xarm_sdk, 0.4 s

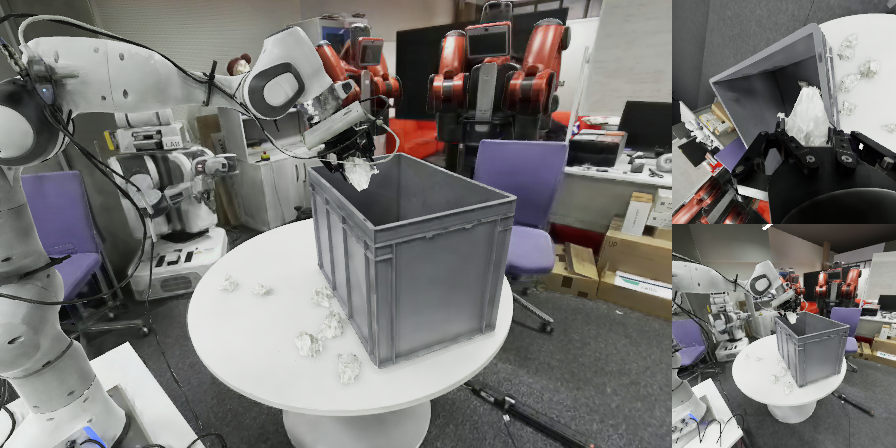R 667 -240 511, 42 -20 -89, -62 66 -44, 58. Camera 57 -757 742, 64 65 -41, 68 -73 -7
arm.set_servo_cartesian([667.0, -240.3, 511.1, -153.8, 8.9, -132.5])
arm.set_gripper_position(573)

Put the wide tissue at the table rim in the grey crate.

arm.set_servo_cartesian([722.0, -259.8, 509.2, -154.2, 11.1, -132.3])
arm.set_gripper_position(182)
